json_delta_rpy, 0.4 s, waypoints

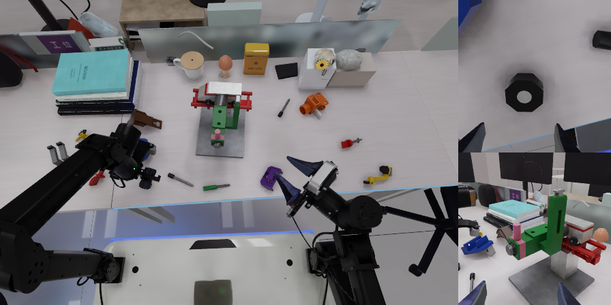R 218 -178 248, 70 72 0, 72 -70 -4, 53. L 255 235 65, 0 0 -100, -33 -94 0, 51. Camera 32 -29 793, 39 -3 -92, -4 -100 1

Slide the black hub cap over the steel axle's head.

{"right": {"position": {"x": 0.0, "y": 0.0, "z": -0.2}, "rotation": {"roll": 0.0, "pitch": 0.0, "yaw": -0.1}, "grip": 0.62}, "left": {"position": {"x": 1.6, "y": -0.8, "z": -45.4}, "rotation": {"roll": -0.1, "pitch": 0.3, "yaw": 0.2}, "grip": 0.59}}
